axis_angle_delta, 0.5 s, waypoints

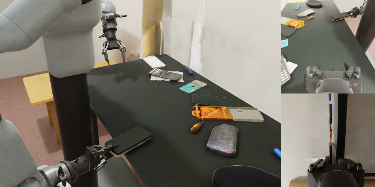R 77 -222 17, 97 23 -1, -1 0 -100, 17. L 281 264 101, -12 -71 -70, -99 17 0, 76. Camera -190 -913 637, 40 78 -49, 89 -46 0

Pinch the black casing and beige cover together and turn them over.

right position: 0.2 0.0 -0.8; rotation: -0.11 -0.98 -0.18 0.3; gripper: 0.1
left position: 0.0 0.0 0.0; rotation: -0.43 -0.41 -0.81 0.1; gripper: 7.6
